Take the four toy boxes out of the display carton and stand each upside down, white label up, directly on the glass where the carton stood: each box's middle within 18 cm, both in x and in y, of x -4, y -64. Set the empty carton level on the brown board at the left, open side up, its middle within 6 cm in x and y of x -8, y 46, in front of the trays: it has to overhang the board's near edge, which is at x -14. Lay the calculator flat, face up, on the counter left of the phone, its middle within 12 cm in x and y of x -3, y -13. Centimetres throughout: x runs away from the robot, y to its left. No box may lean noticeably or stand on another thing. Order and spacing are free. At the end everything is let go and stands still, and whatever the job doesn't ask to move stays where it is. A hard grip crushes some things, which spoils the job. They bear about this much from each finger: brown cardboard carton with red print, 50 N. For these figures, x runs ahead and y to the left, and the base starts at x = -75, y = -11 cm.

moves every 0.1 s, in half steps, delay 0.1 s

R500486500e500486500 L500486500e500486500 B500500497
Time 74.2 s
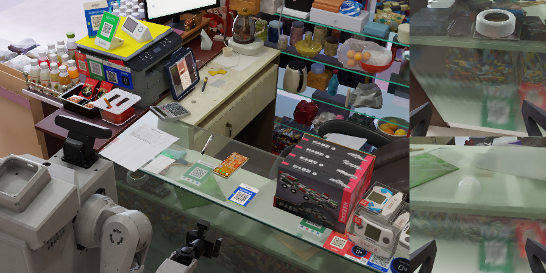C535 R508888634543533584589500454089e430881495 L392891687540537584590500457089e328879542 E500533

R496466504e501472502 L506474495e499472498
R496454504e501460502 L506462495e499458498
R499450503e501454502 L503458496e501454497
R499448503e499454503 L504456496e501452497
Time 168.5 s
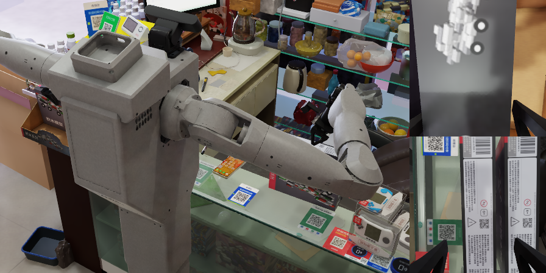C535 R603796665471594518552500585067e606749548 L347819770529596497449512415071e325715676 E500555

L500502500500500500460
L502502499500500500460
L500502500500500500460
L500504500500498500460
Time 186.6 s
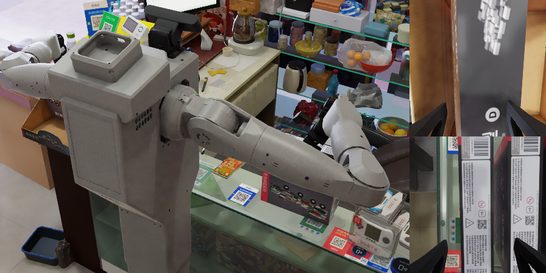C535 R594795648471594518552500586067e604740530 L353812782518597481449493415059e338745685 E500555

L512516505485498506500e539518533
L510510506492498502500e523508519
R500504500 L512508505
R500504500 L509510500
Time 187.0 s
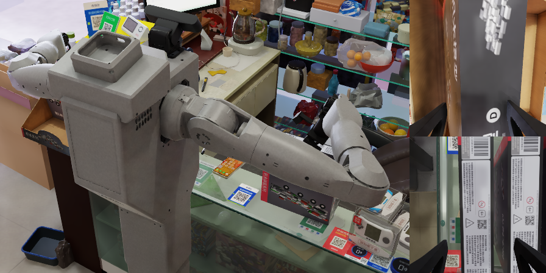C535 R594795648471594518552500586067e604740530 L354813783514595473450483415059e343747690 E500555

L500500500
hold
hold
L502504499
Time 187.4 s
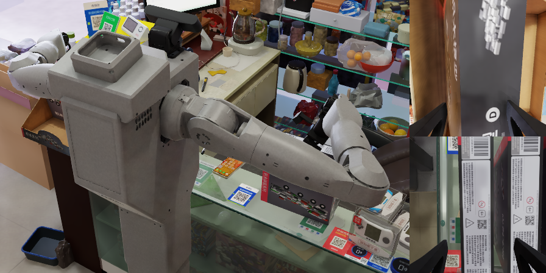C535 R594795648471594518552500586067e604740530 L354813783514595473450483415059e344747690 E500555

L502504499
L500506500
L499504498
L502504499
L502504499
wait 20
L500498500499500503500
L500492500498500504500
L500488500496500505500
L502486503e499482510
L503492505e495478507
L499488505
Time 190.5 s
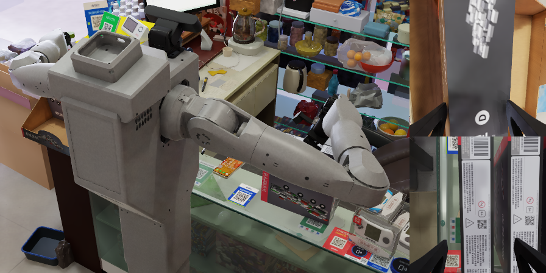C535 R594795648471594518552500586067e604740530 L354813781511595470450479416059e344746691 E500555

L496486505502498499507
L494492497500498500507
L493496492507500496516
L491500492512500493512e458458475
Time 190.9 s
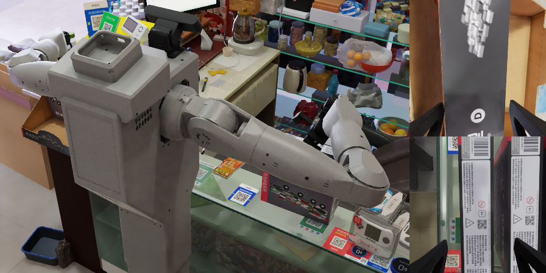C535 R594795648471594518552500585067e604740530 L355811782513595472450482416070e342743690 E500555

L483504487510500497507e462458478
L478498494510500497500
L490500503517500493500
L495510496514500492500
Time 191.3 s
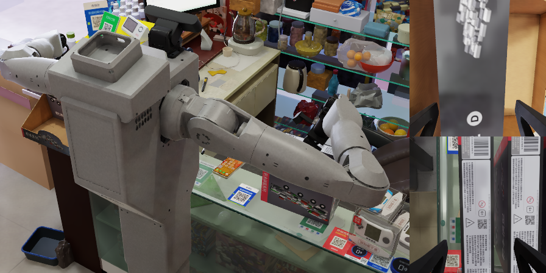C535 R594795648471594518552500585067e604740529 L354812782518596481450493414076e336737686 E500555

L491512492509500495500
L494514497507500496500
L499516498510500497500
L501516497509502495500
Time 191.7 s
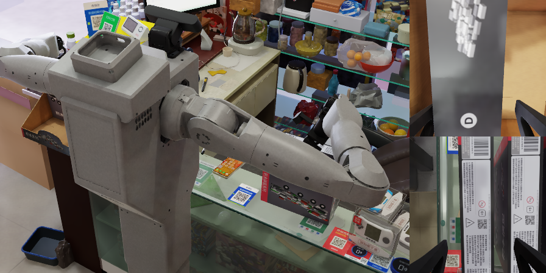C535 R594795648471594518552500585067e604740529 L354814782522597488450500414076e333734684 E500555

L497514495505502497500
L498514497505500497494
L499516498507500496494
L500518496507500496500
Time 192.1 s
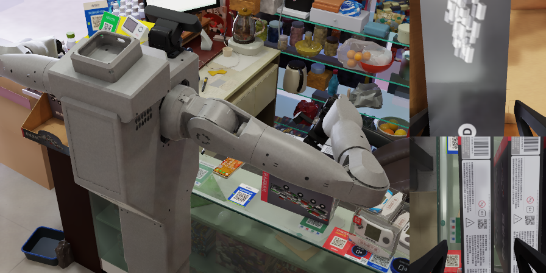C535 R594795648471594518552500585067e604740529 L355816782525596493449507414073e331732682 E500555

L500518496508500498500
L498514497
L495508496
L496504498
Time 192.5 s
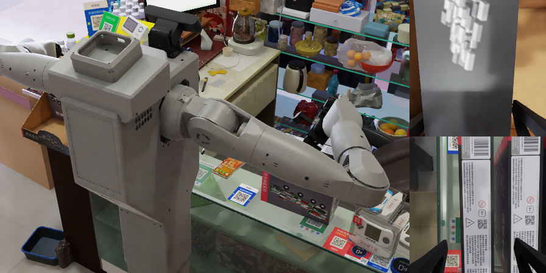C535 R594795648471594518552500585067e604740529 L356819782528596498450512414070e330731681 E500555

L496502498
L496504498
L496502498
hold
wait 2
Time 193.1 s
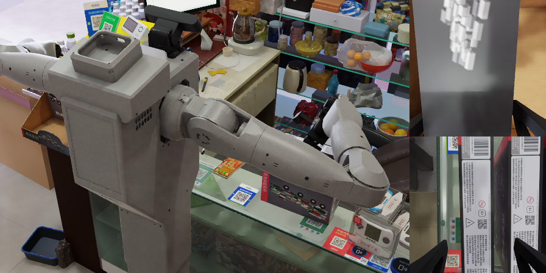C535 R594795648471594518552500585067e604740529 L355819782527596497450512414070e330731681 E500555

hold
hold
L501504502502500499460
L501504502502500499460
L500504500499500498460
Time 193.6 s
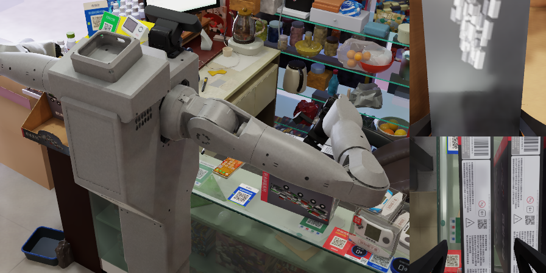C535 R594795648471594518552500585067e604740529 L355819782527596498450512414053e330731681 E500555

L500504500499500498460
L502504499500502500460
L500502500500500500460
R496500500502500503500 L500492500
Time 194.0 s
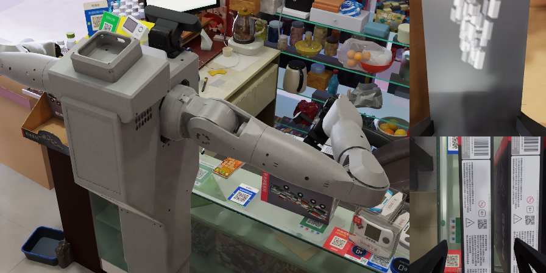C535 R594795648471594518552500585067e604740529 L355819782528596498449512415053e330730681 E500555

R489498501504500507500 L499484498
R476492502509500516500 L498458497
R466486505513500523500 L496434498
R456484504517500530505 L493406500
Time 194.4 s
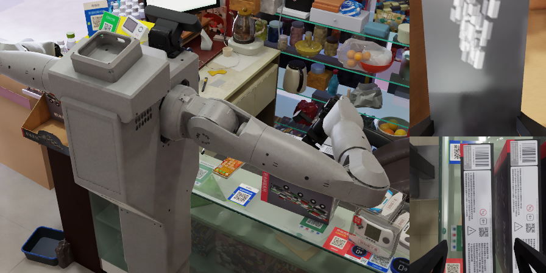C535 R590793649462589524553500585067e604738528 L355816778526596494449508415053e328726680 E500555

R449484504518500531505 L494388506
R447486500516498532505 L493380504
R447484500517498534500 L493378504
R447482505519500533500 L495374503
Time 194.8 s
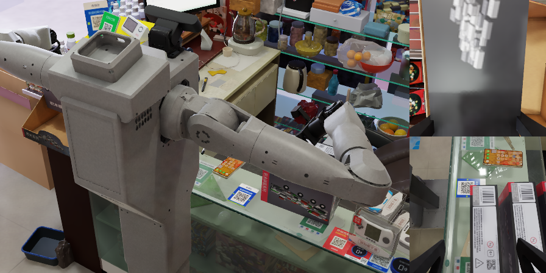C535 R579788651442574535552500585073e603735524 L353797776527596494449509415053e325713677 E500555

R448484502519500533500 L494370501
R446482503519498533500 L496364500506500499490
R447482505517498534500e492520491 L497362499e495418475
R447480507517500534506 L517376493502500496490e499426478
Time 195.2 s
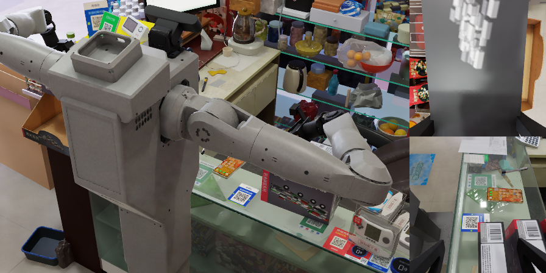C535 R570783652428554543551500586073e602734522 L353773775527596494449509415053e323700673 E500555

R443480509520500535506 L533400481499500494490
R441484506520498535506 L563444457491500489490
R443482505520500535500 L598468449490502483490
R444480507521500536500 L621480442487504477490
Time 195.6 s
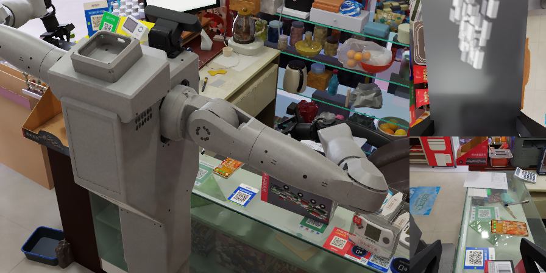C535 R560779654419532548551500586079e600740521 L360761769532594490450508414053e323691669 E500555

R444478507521500536500e470578496 L628488441485504478490
R444476511521500536505 L626490438484502477490
R442478508521498536505 L626492438484502477490
R442476508521498536505 L628492434484502472490e501500502
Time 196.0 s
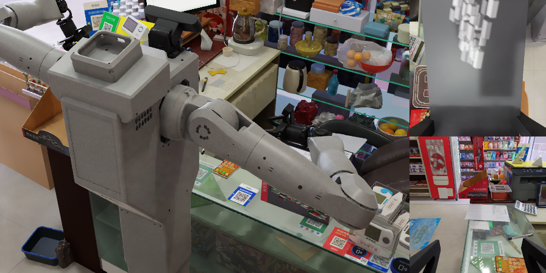C535 R550774656414505551551500586083e595753521 L384760756544587479450505414053e322690668 E500555

R445476508521500536500 L627494432483502470490e502506503
R449478508519500533500 L623498425481502467490
R455480505517500530500 L616504420478502466490
R468486504512500521500 L621500422480502461490
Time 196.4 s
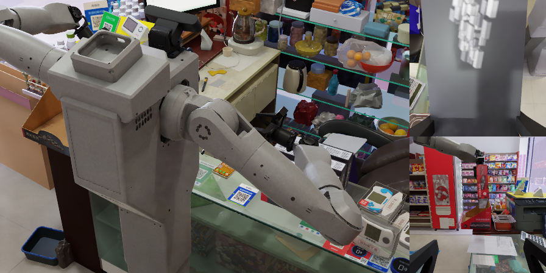C535 R539769657416476550551501586086e587768522 L410761740562571467450503413053e322692669 E500555

R480490502508500514500 L622500419480502461490
R491496500504500507500 L625496420480502461490
L622496419480502461490
L622498419479502459490
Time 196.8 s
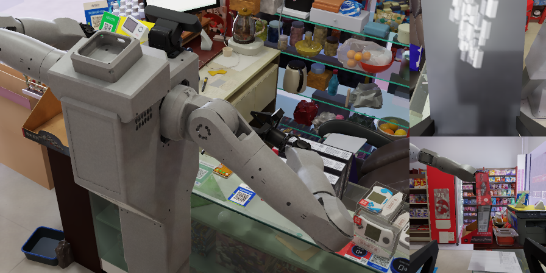C535 R537768658418470549551501586086e584773523 L430762726575551459451502413053e322698671 E500555

L623498416477502460490
L623498416477502460490
L622498415477502460490
L615500416477502460490
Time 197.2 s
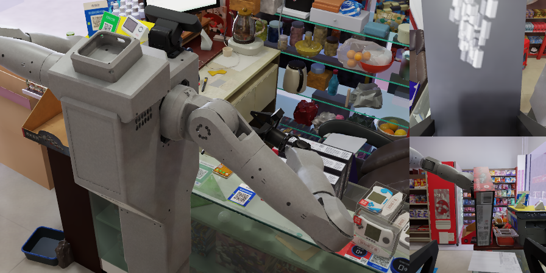C535 R537768658418470549551501586086e584773523 L455763709585522452451502413053e325714676 E500555

L577496445484502472490
L569494451485502474490
R500504500 L551492469491500480490
L565492461489498476490
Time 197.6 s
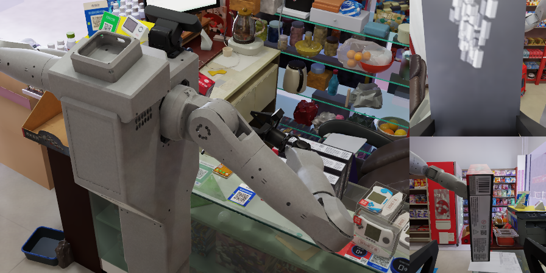C535 R537768657418469549551501586086e584773523 L469764700587504451451501413053e329729680 E500555

L554492458489502481490
L564494454487500477490
L554492462490500478490e530586499
L561492458489500476490e536600495
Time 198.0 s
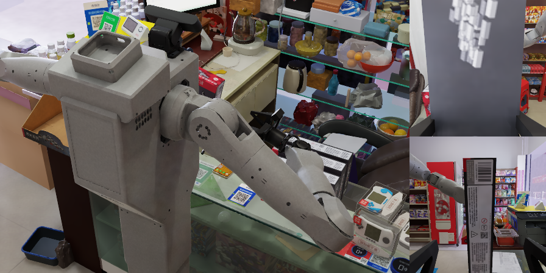C535 R537767657418469549551501586086e584773523 L478765692587493450450501413053e333740681 E500555

L545494465489500481490
L553496460486500480490
L539490471491500484490
L542486476493500483490
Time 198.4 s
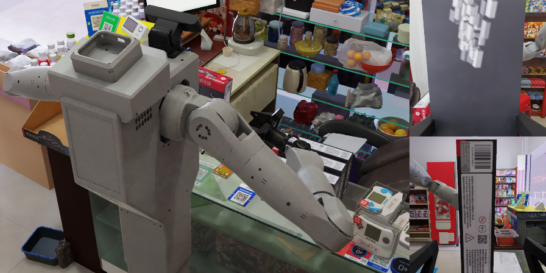C535 R537767657418469549551501586086e584773523 L487766685585481451450499413053e339754680 E500555

L543488471492500482490
L537492476493500483490
L527488482494500485490
L513488495498498492490
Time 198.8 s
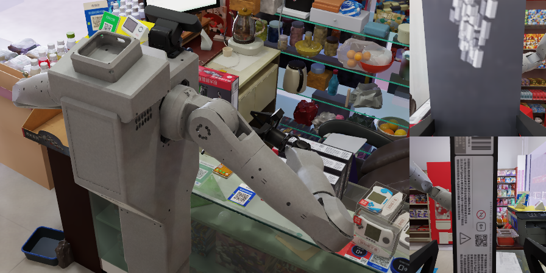C535 R537767657418469549551501586086e584773523 L494766680583471452449499414054e344764679 E500555

L505490504
L502490503
L501490502
L500490500
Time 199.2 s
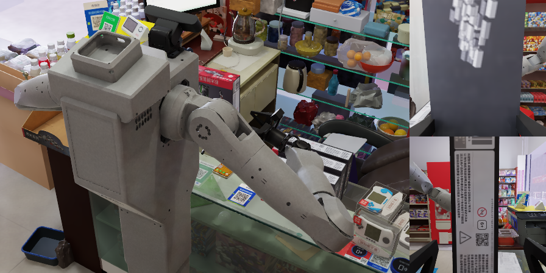C535 R537767657418469549551501586086e584773523 L495766680583470452450499414054e346766679 E500555

L500490500
L499492503
L499494503
hold
hold
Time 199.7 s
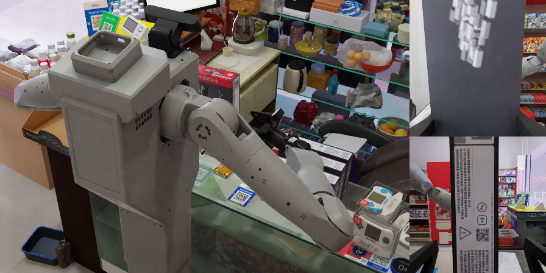C535 R537767657418469549551501586086e584773523 L495765680582469453450500413053e345766679 E500555

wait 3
R488500502
R478498506
R460492514
R446490519499498498500
R443482526499498498495
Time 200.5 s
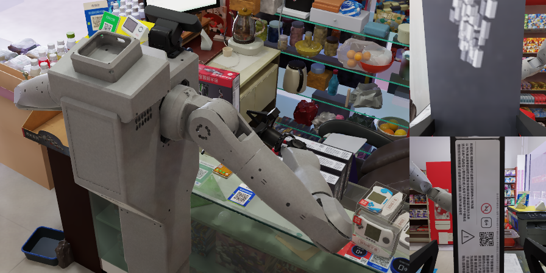C535 R530767659418470549551501586086e583776525 L495764680582469453450500413053e345766679 E500555

R447476528502500499495
R463482524503500501495
R472488516
R487496510500500500460
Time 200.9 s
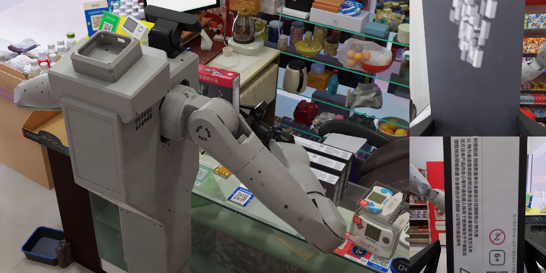C535 R523763663418470548550501586081e581780529 L495764680582469453450500413053e345766679 E500555

R496500505500500500460
R498502501499500498460
R498504501499500498460
R498504501500500500460e493510500
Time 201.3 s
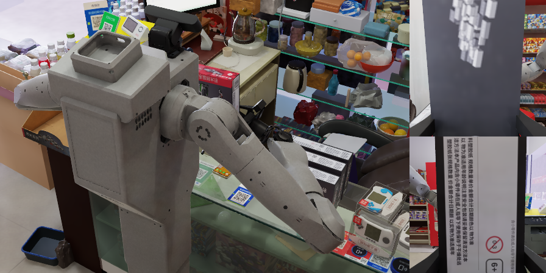C535 R522763664418469549551501586059e580781530 L495764680582469452450500413053e345766679 E500555

R497502499500500500460 L501504502
R497506499 L501504502500500500527
R498504501 L500504500500500500527
L500506500500500500525
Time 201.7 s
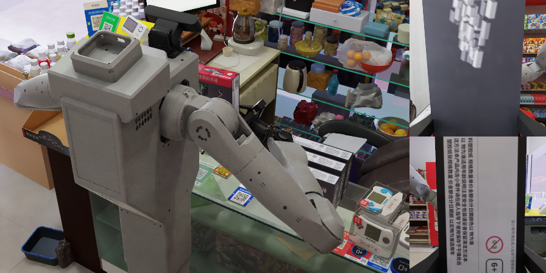C535 R521765664417473549551500586059e580782530 L495763680582468453451500413073e345766679 E500555

R503492498 L501512497501502502506
R504492500 L501512497
R503494501 L500508500
L500506500
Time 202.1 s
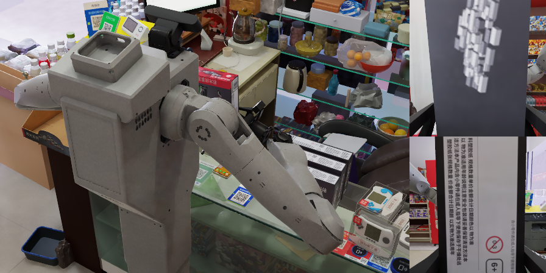C535 R521765664418471549551502586059e580782529 L495763680582467453450501413079e345766679 E500555

L488510507
L477514513
R507504496497500495490 L456528532504498502500
R516508491495500491490 L435538548507496505500
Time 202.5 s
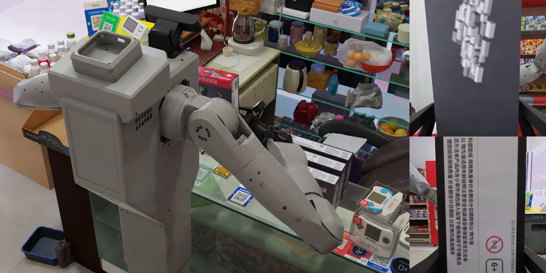C535 R521764664418471549551501586059e581780529 L491764682581468451449502414079e343763679 E500555

R537520481488500479490 L438550572520490511500
R555532471481500471490 L447554585532486516500
R563538464478500466490 L455554595541484520492
R549532472481500471490 L473532562526490513492
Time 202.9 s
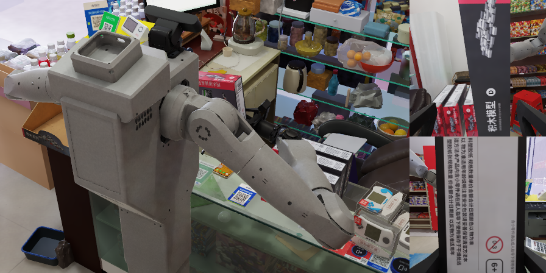C535 R531766660415488551551500586059e587769525 L481774696587484453455514412076e338754679 E500555

R546534471481500471490 L474530563528490512495e488482500
R536528475485500478490e527440478 L485520538517494506500
R546530471483500475490e528424477 L476536555527490510500
R541532474483500478490 L482528538516492507500
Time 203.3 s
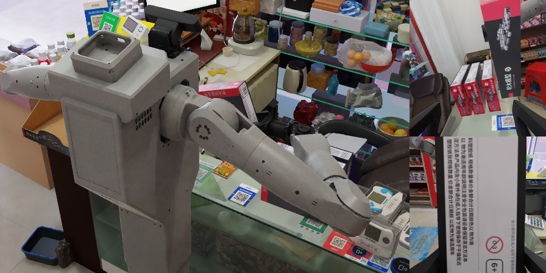C535 R538769656414504551551499586059e594755520 L478776706590496456459525412071e336750680 E500555

R544536472482500476490 L473538557527490515500
R543532475484500477490 L482522540517492509500
R546530476484500477490 L474534556528490512491
R546534476483500475490 L483518542519492505491
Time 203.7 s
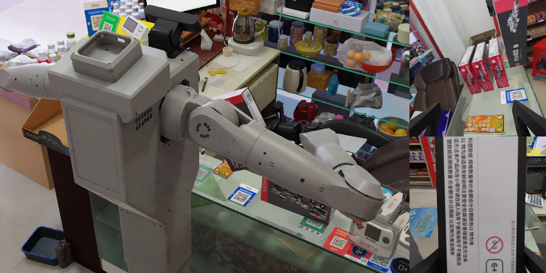C535 R545773651416521550551500586059e599740518 L474784714592509462462535414069e335748680 E500555

R538532478486502480490 L475530561528490512495
R533528481488502484490 L483520542518494508500
R531526482488500484490 L490512522510498506500
R527524482488498484490 L498500504
